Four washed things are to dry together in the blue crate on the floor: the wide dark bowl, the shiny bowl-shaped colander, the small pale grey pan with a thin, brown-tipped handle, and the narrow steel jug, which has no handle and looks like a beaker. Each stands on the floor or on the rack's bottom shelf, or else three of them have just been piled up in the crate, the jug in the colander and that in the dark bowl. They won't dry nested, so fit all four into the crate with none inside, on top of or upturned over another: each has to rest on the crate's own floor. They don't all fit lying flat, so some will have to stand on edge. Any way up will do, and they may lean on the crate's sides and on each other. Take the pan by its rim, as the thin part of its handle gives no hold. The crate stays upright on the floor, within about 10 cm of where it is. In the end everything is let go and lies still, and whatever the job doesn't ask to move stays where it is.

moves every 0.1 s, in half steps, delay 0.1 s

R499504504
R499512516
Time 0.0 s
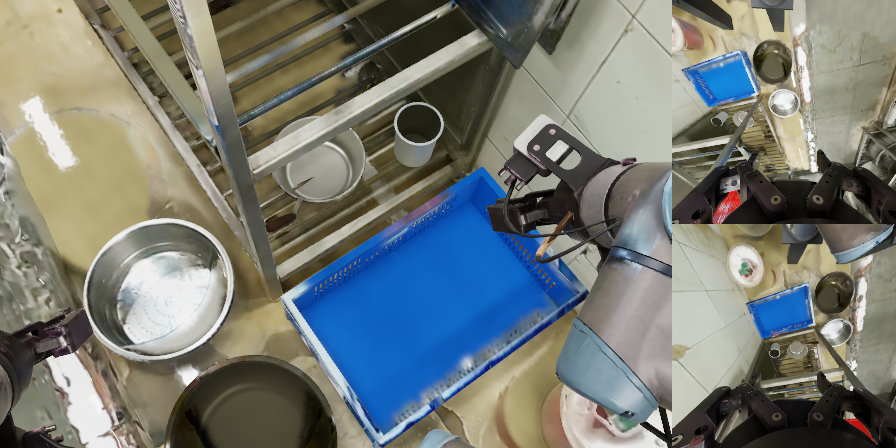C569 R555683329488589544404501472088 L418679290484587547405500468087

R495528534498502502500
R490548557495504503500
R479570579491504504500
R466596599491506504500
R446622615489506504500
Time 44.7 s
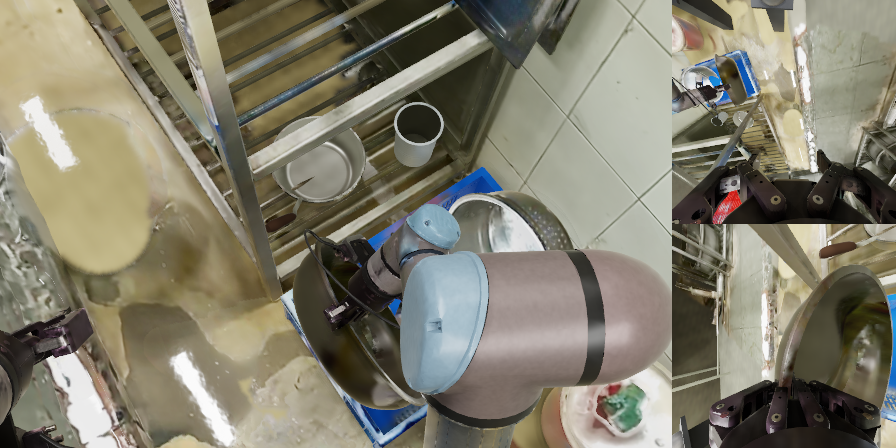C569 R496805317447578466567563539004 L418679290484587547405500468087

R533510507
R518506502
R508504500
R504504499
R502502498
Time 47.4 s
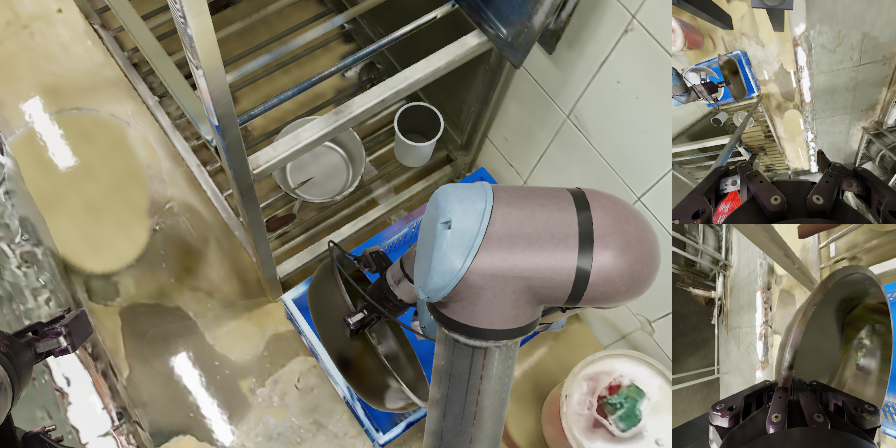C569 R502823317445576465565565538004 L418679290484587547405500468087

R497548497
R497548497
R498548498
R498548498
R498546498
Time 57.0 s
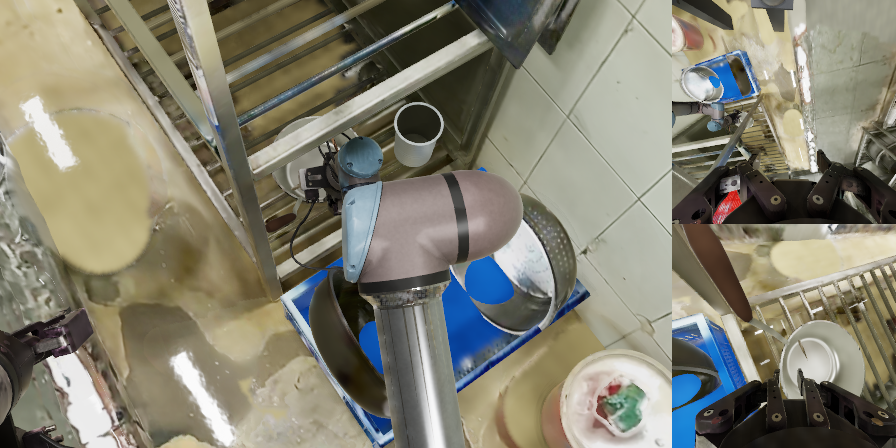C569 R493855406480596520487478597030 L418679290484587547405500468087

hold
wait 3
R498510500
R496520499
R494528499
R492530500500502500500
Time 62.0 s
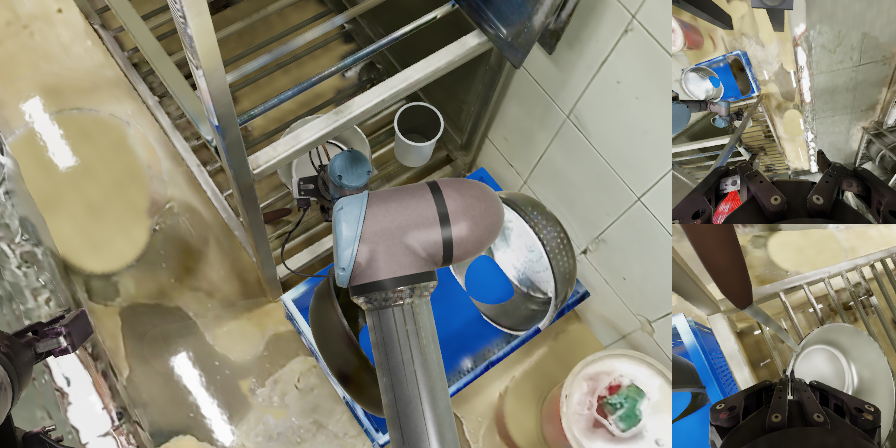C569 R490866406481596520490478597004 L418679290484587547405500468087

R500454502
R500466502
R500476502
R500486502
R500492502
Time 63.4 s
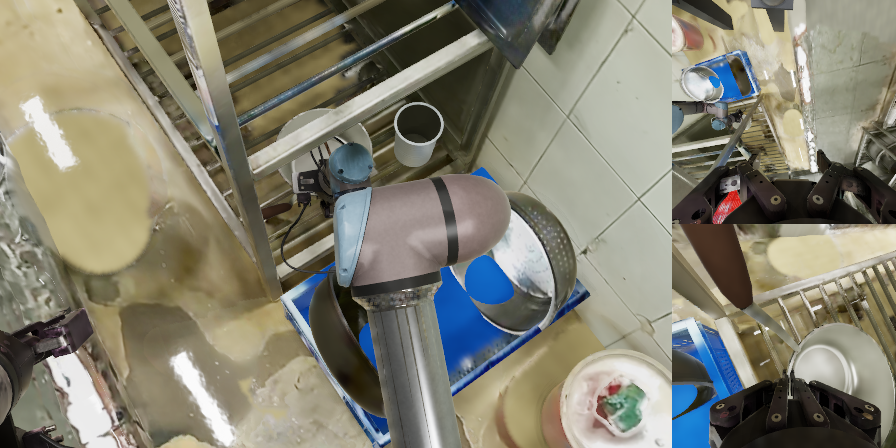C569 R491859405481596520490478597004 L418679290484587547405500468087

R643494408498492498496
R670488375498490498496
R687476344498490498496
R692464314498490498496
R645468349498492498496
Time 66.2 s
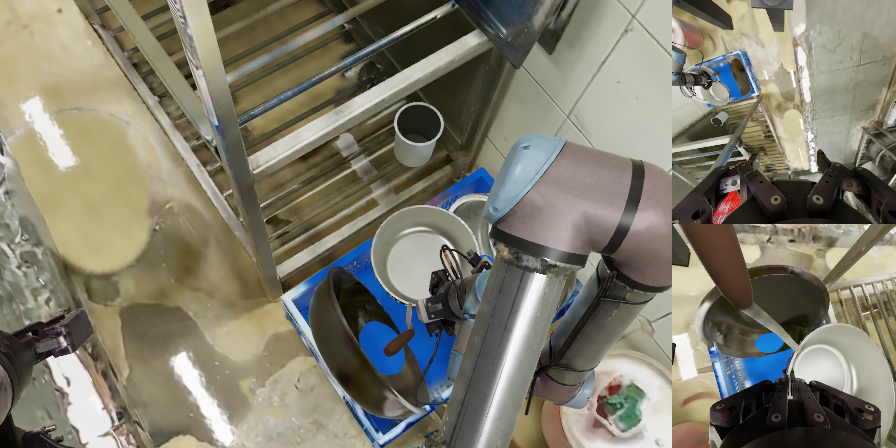C569 R547848339478596517475478594004 L418679290484587547405500468087

R534716534498496498496
R527720516
R523720505498496500496
R517686496
R510632494
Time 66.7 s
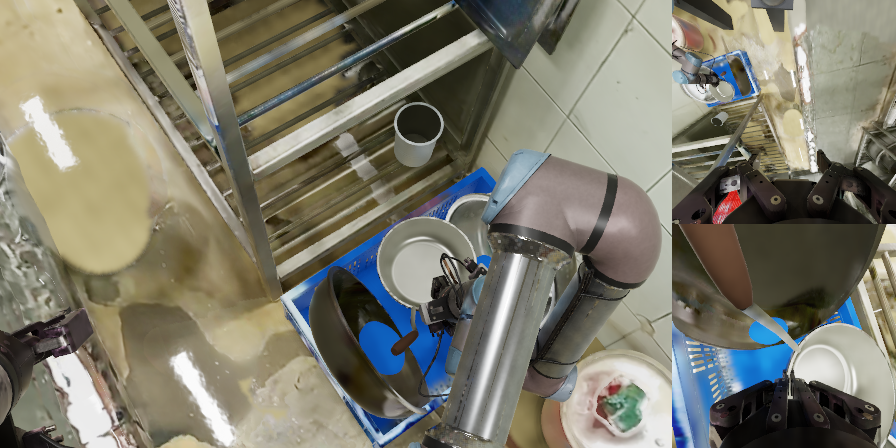C569 R552880345479596516473479594004 L418679290484587547405500468087

R506580493
R501542496
R500522498
R500510498
R500506498
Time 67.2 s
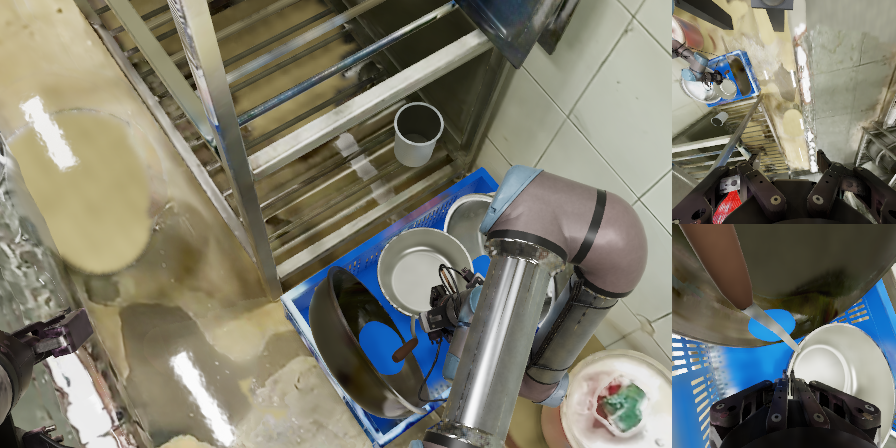C569 R553892344479597515473479594004 L418679290484587547405500468087

hold
hold
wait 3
R500508500
R500518500
R500526500
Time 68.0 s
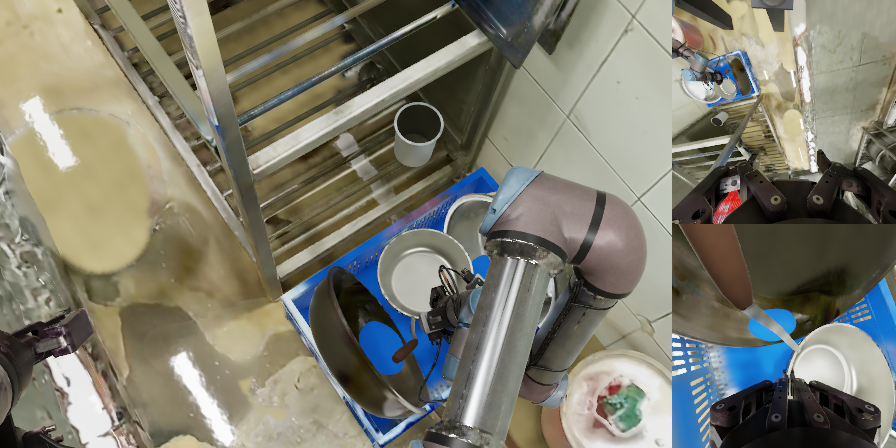C569 R553893344479597515473479594004 L418679290484587547405500468087

R500530500502500502496
R498530500
R498528500
R498524500500502502496
R500522500
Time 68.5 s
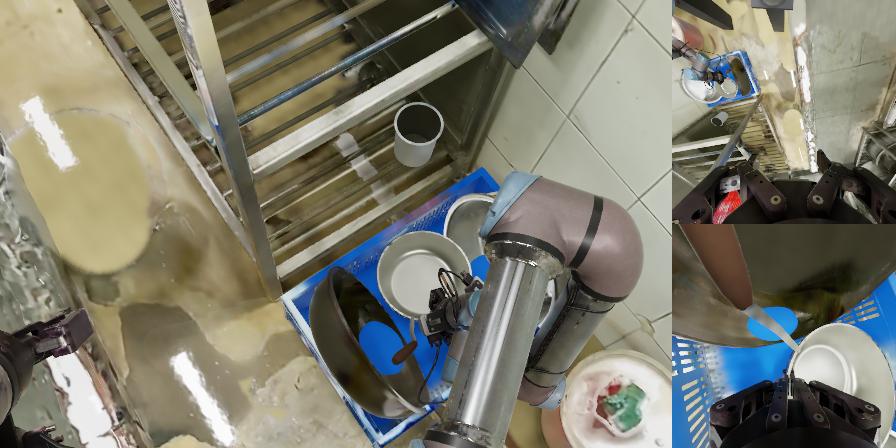C569 R553897343478596516473479594004 L418679290484587547405500468087

R500520500
R500518500500502502496
R500518500
R500516500
R498514500
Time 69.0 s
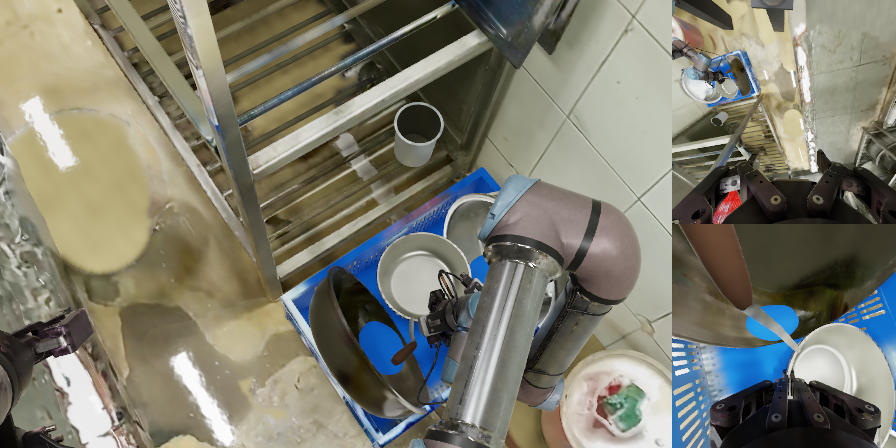C569 R553900344478596516474478594004 L418679290484587547405500468087

R498514498
R498512498
R500512498
R500510500500500502496
R500510500
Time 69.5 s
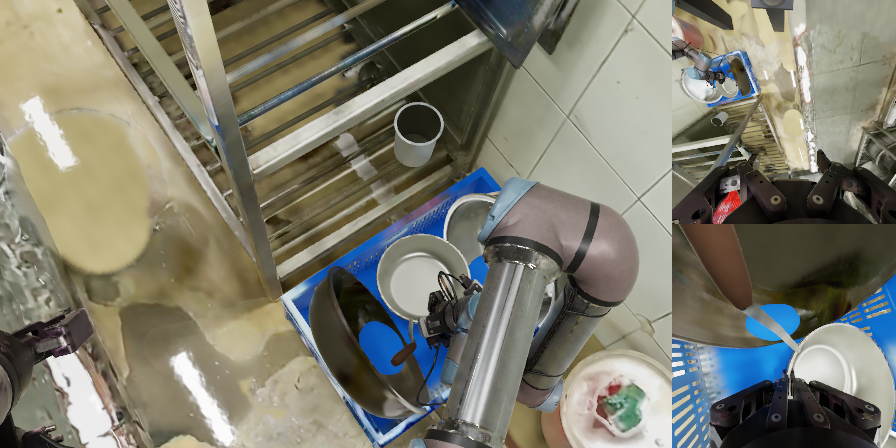C569 R553902343477596516474478594004 L418679290484587547405500468087

R500510500
R500510500
R500508500
R500508500502502502496
R498508500
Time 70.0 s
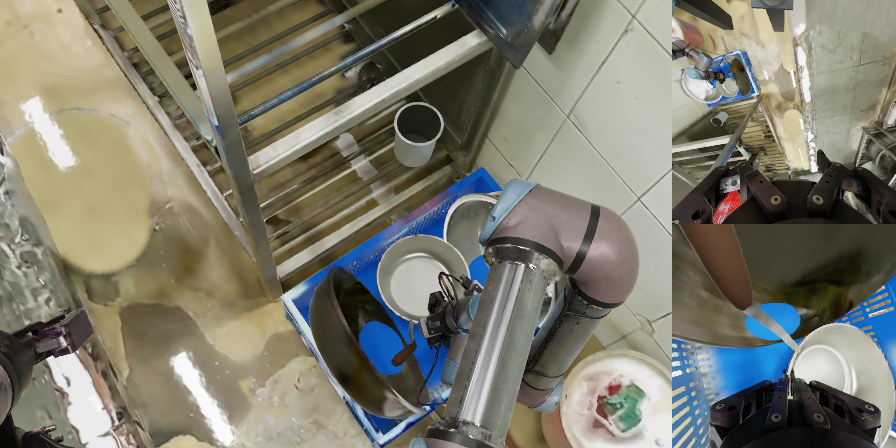C569 R553904344477596516474478594004 L418679290484587547405500468087

R498508500
R500508500
R500508500
R500506500
hold
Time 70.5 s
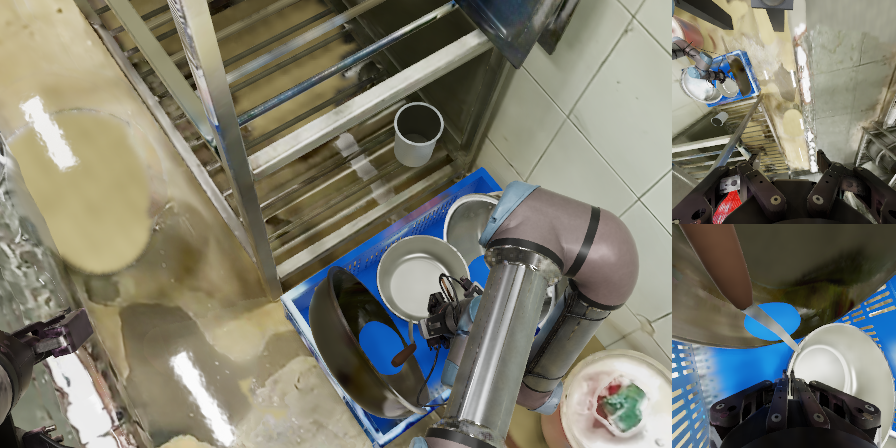C569 R553905343476596517475477594004 L418679290484587547405500468087

hold
hold
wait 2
R500498500500500500526
R500498498500500500526
R503486497500500500526
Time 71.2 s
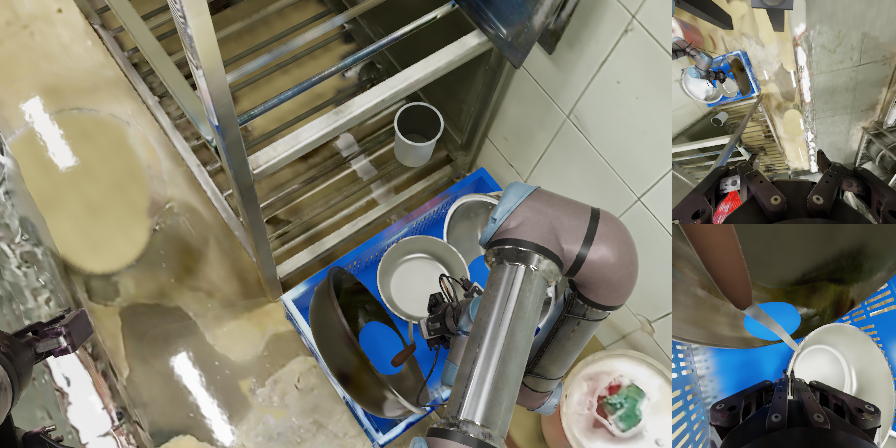C569 R553905343476596517475477594004 L418679290484587547405500468087

R507476495500500500526
R510464492498500500520
R512458492500500500505
R512454492
R512452492
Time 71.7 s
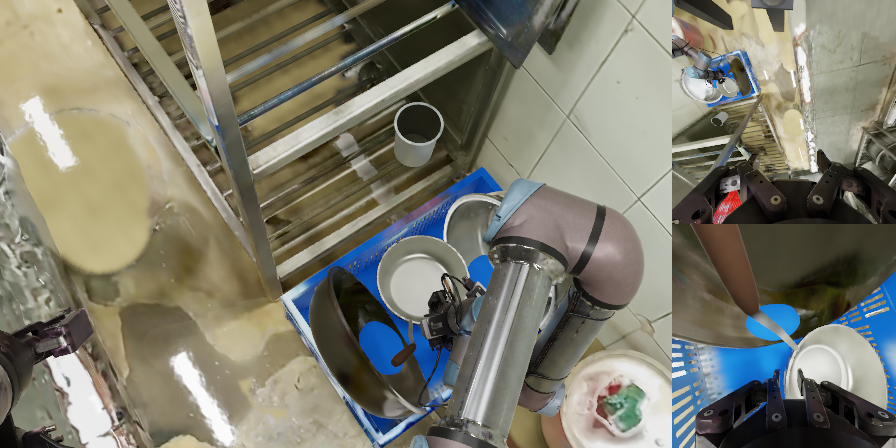C569 R554902343476596517475477594030 L418679290484587547405500468087

R512452492
R511458494
R507470495
R505482497
R502490498
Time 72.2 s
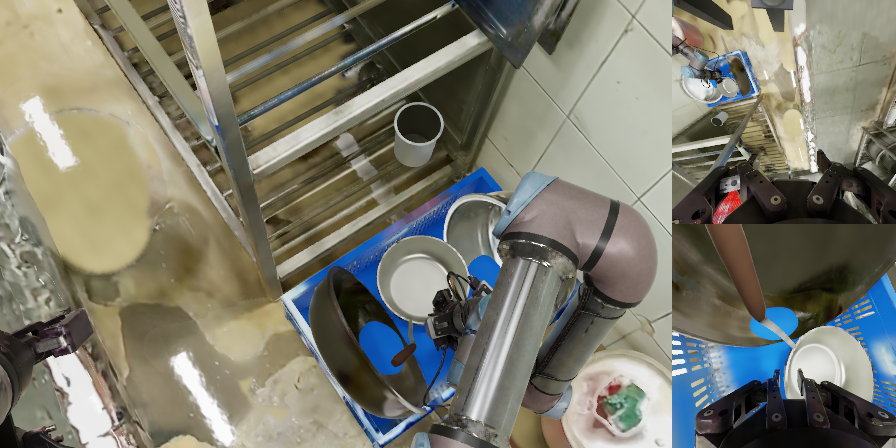C569 R555896342476596517475477594030 L418679290484587547405500468087

R502494498
hold
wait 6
R498494510499494494500
R492470537502478482500
R477432577504456464500
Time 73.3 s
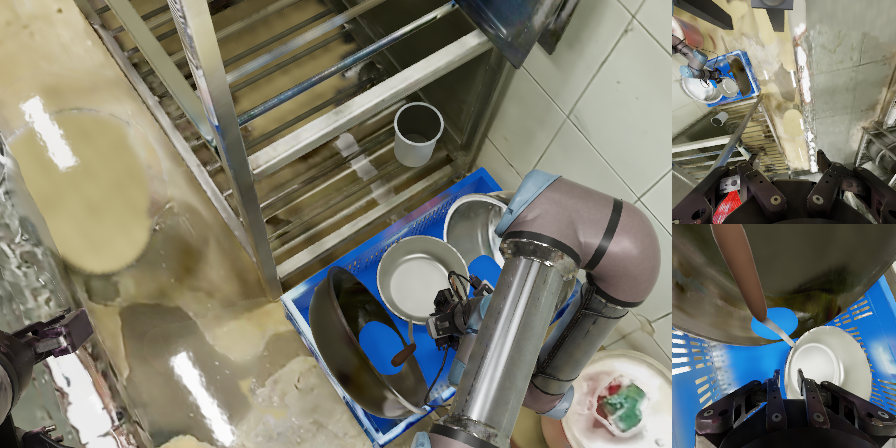C569 R556894342476596516474477594030 L418679290484587547405500468087

R454380619509434447500
R420326653515418432500
R425348627514432444500
R394314631517428440500
R371294622521428441500
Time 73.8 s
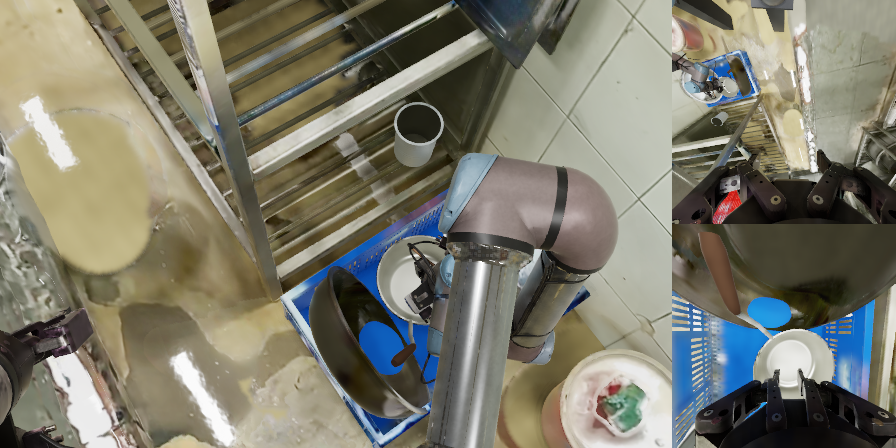C569 R549877358497599516442485580030 L418679290484587547405500468087

R390332593518444455500
R385328579518448457500
R402360557515460466500
R428400538511472476500
R452436522507482485500
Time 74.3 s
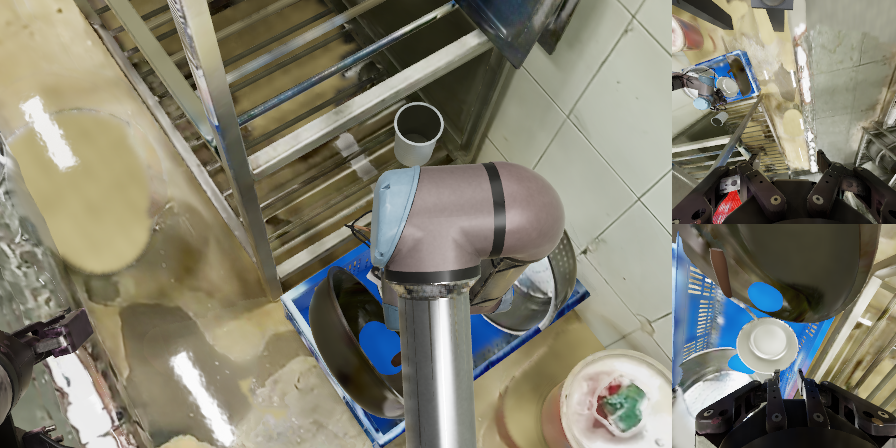C569 R533852371514595527419496558030 L418679290484587547405500468087

R473464513504490493500
R486482507503496497500
R493492505
R495496503
R497498503
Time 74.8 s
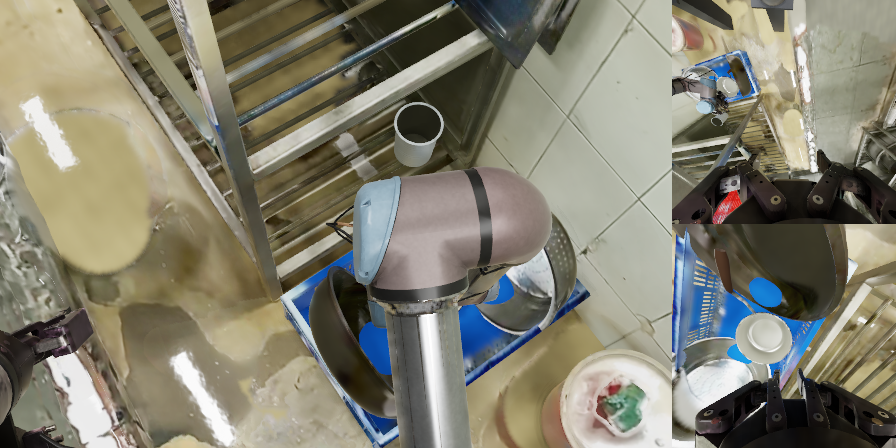C569 R529846373517594530415499553030 L418679290484587547405500468087

hold
hold
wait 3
R501504506
R500508531500498500500
R500516566500496498500
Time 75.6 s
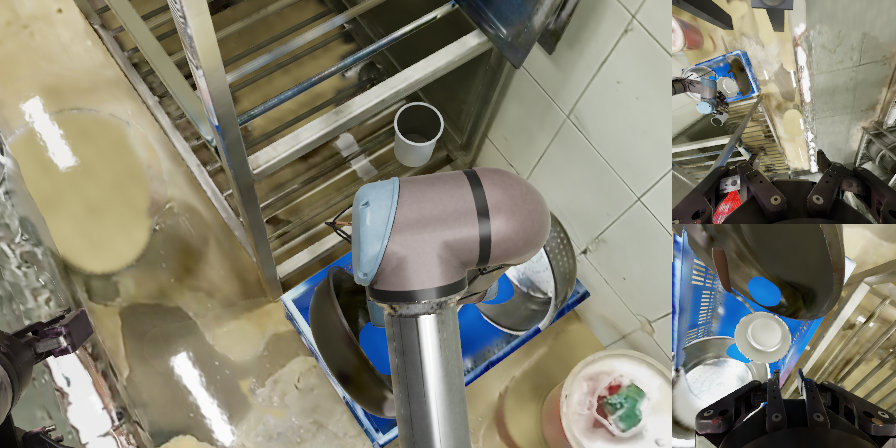C569 R528845374517594531415498553030 L418679290484587547405500468087

R501524609499494496500
R502528650499494494500
R505528685499492494500
R507524712502492492500
R510518727502492492500
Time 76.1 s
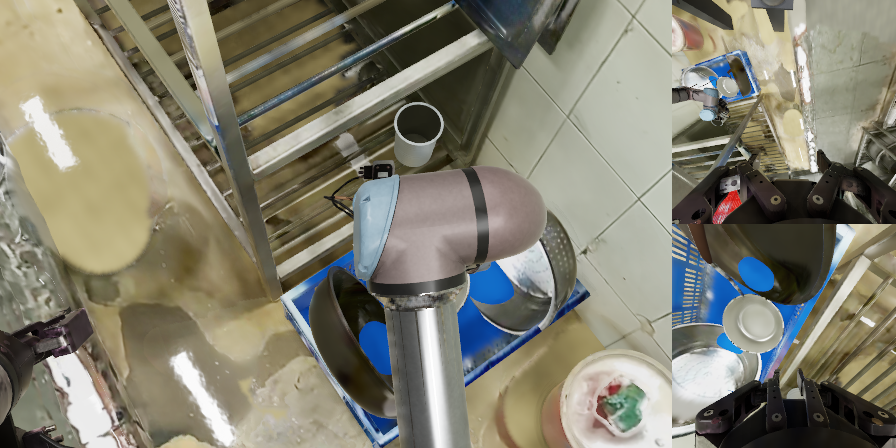C569 R528848392518593531414500551030 L418679290484587547405500468087

R513508734502490492500
R516498731502490492500
R519488717500490492500
R519480696500492492500
R521476668500492492500
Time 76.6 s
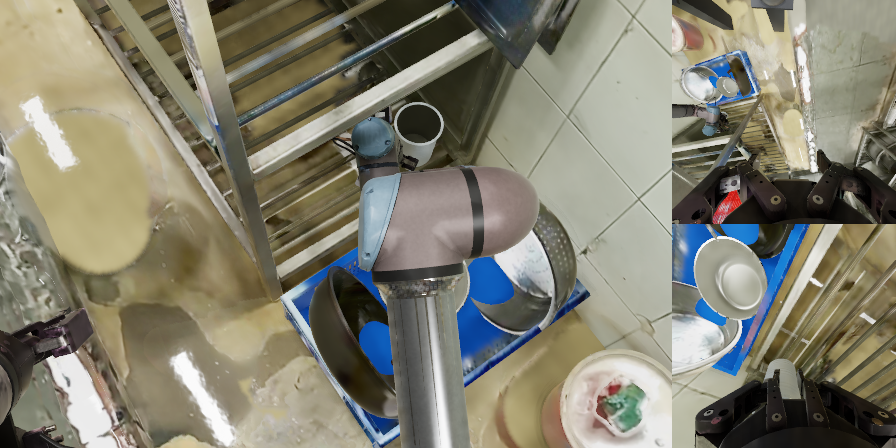C569 R530849427520592534412502547030 L418679290484587547405500468087

R518476635499494494500
R516482596499496496500
R510490559
R507496532
R505500515
